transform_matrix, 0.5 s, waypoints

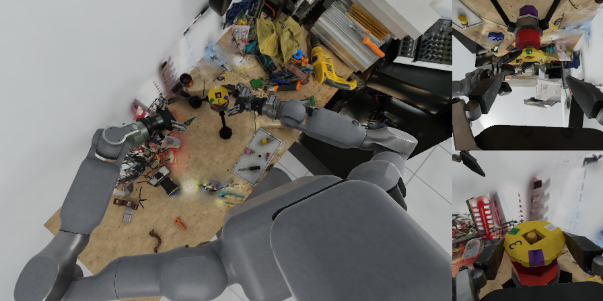R 485 -7 190, 65 71 -27, 74 -68 0, 81. L 459 121 265, 22 -80 -56, 97 24 5, 87. Camera 172 95 1094, 11 -5 -99, -39 -92 0
right matrix: 0.185 0.736 0.651 0.485 0.197 -0.677 0.709 -0.007 0.963 -0.003 -0.270 0.190; gripper: 0.081
left matrix: -0.096 0.970 0.224 0.459 0.552 0.239 -0.798 0.121 -0.828 0.047 -0.559 0.265; gripper: 0.087

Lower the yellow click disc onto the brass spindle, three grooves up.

right matrix: 0.187 0.739 0.647 0.483 0.200 -0.673 0.712 -0.006 0.962 -0.004 -0.274 0.180; gripper: 0.040
left matrix: -0.096 0.970 0.223 0.459 0.554 0.239 -0.798 0.121 -0.827 0.047 -0.560 0.265; gripper: 0.088
